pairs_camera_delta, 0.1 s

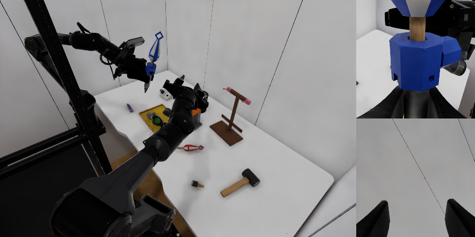R 35 -114 611, 16 -64 75, -87 -45 -19, 47. L -100 -138 635, 81 57 -12, -45 47 -76, 18. Camera 696, 0 -75 -67

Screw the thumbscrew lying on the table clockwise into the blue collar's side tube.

R: position x=+21 y=+34 z=+19 rotation rx=-6.5 ry=+1.2 rz=+10.5 grip=+1 | L: grip=-18
